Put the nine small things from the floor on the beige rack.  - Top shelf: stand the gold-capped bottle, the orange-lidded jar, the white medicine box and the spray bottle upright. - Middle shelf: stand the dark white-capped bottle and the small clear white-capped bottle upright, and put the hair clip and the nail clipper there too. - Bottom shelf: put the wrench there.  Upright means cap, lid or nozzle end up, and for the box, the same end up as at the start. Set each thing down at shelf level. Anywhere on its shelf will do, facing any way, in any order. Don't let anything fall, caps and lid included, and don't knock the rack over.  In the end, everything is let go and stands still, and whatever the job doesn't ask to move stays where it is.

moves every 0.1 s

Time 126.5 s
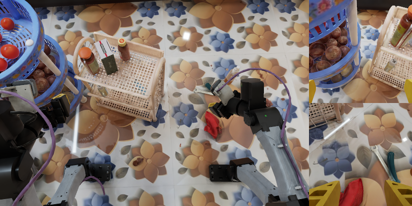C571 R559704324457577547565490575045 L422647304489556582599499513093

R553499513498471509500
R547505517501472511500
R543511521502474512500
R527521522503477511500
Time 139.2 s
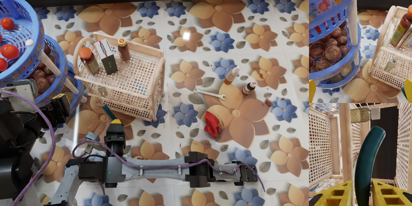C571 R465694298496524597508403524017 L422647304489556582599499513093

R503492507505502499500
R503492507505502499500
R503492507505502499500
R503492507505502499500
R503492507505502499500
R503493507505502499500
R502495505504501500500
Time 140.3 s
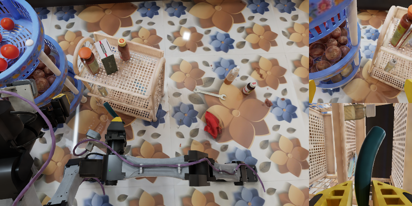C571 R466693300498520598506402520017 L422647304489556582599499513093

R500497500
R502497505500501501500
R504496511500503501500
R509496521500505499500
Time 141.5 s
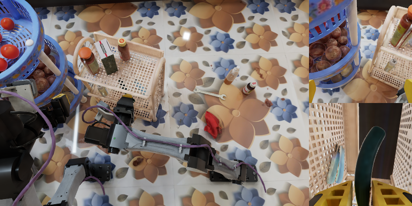C571 R476692324517519597505402519017 L422647304489556582599499513093

R504512532492504504500
R501519529488502505500
R498524525485500506500
R493525519484497508500
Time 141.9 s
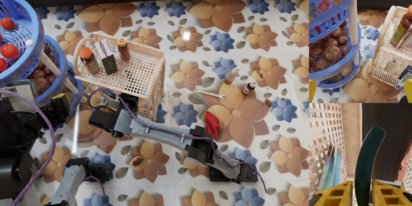C571 R480696334522527594507404526017 L422647304489556582599499513093

R489524513484496509500
R487521508486495508500
R487519505488495507500
R487514502491495506500
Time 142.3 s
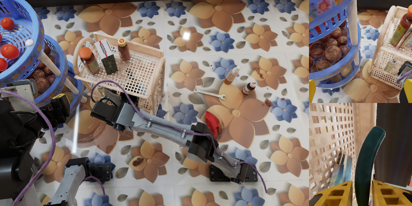C571 R480700337520538590511407536017 L422647304489556582599499513093

R488511500493496506500
R492508499496497504500
R496506499497499502500
R496505499497499502500
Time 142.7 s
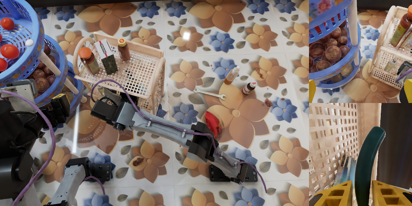C571 R479701337519540590511408538017 L422647304489556582599499513093

R496505499497499502500
R496505499498499502500
R496505499498499502500
R496505499497499502500
R496505499497499502500
R496505499497499502500
R496504499498499502500
R496504499498499503500
R496504499498499502500
R496505499498499502500
R496504499498499502500
R496504499498499502500
R496504499498499502500
R496504499498499502500
R496505499498499502500
R496504499498499502500
R497504499
R497503499
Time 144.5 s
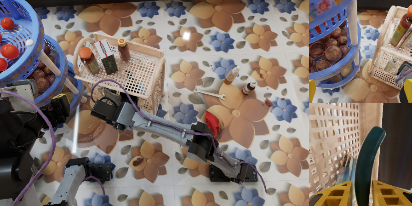C571 R479701337519541589512409539017 L422647304489556582599499513093

R497503500
R497503500
R497502499
R497502500
R497502500
R497502500
R497502500499499502514
R497502500499499502509
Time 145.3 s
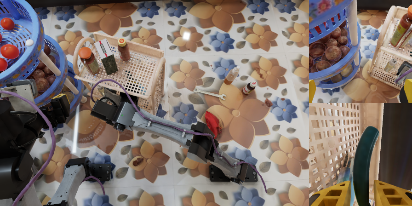C571 R479702337518541589512409539024 L422647304489556582599499513093

R498502500499499501505
R498502500
R498502500
R498501500
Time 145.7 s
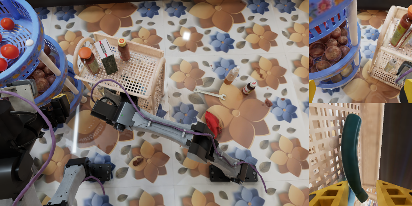C571 R479702337518541589512409540027 L422647304489556582599499513093

R498501500
R498501500
R498501500
R497499497501499501500
R495497493503499500500
R496494491505499499500
R497491491506500498500
R498489490508500498500
R498488488509500497500
R499490490507500498495
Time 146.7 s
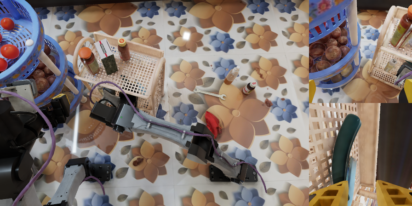C571 R478700336518538591511408537026 L422647304489556582599499513093

R500492492506501498495
R501494494505501498490
R501495494504501498490
R500495494504500499490
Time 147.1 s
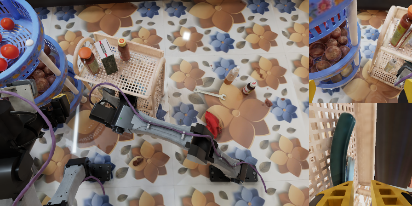C571 R478700335519536591511407535013 L422647304489556582599499513093

R500496494503500498493
R500496494503500498500
R500496494503500498500
R500495494503500498500
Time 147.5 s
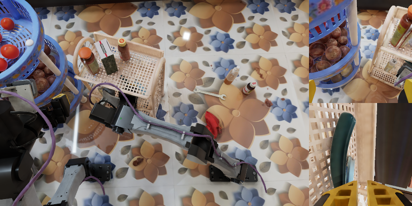C571 R478700335519536591511407535006 L422647304489556582599499513093

R500495494503500498500
R500495494503500498500
R499495494503500498500
R499495494503500498500
R501496497503500499500
R503496500503501499500
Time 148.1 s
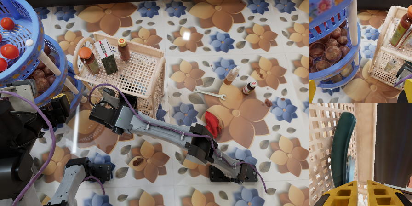C571 R478700335519536591510407534006 L422647304489556582599499513093

R503496500
R503496500
R503496499
R503496499
R503496499
R503497499
R503497499
R503496499
R503497499
R503497499
R503497499
R503497499
R503496499
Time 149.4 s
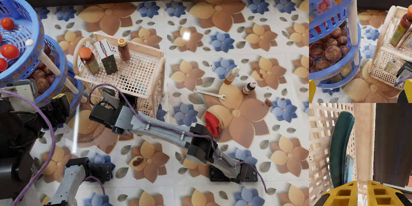C571 R478699335519535592510406533006 L422647304489556582599499513093

R502497499
R502498499
R502498499
R501499499
R501499499
R501499499
R501499499
R501499499
R501499499
hold
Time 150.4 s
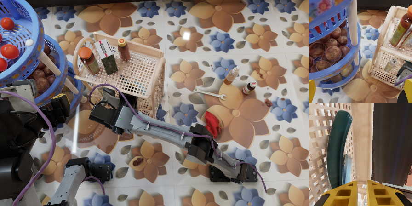C571 R478699335520534592510406532006 L422647304489556582599499513093

hold
R497494490503499499500
R494490480507498498500
R491485469510496496500
